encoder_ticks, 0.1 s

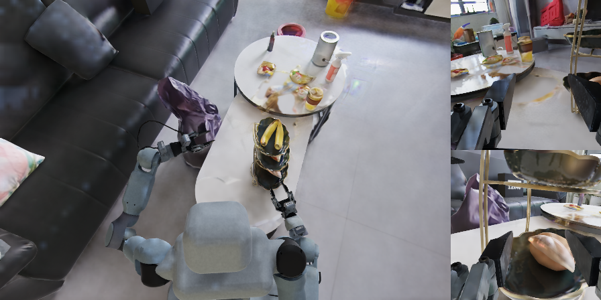R joints -122 86 61 140 23 12 -31, 319 -254 140, 96 27 4, 26 -96 13, 52. L joints 34 -50 -12 -98 -41 16 50, 542 31 224, 35 -94 -1, -93 -34 -13, 50. Camera -83 -26 1213, 48 -1 -87, -5 -100 -2
659,3027,2738,3636,2312,2189,1693,52,2434,1476,1915,928,1587,2229,2621,50

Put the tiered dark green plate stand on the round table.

619,3035,2618,3655,2220,2264,1774,46,2307,1391,1997,1019,1605,2208,2705,45
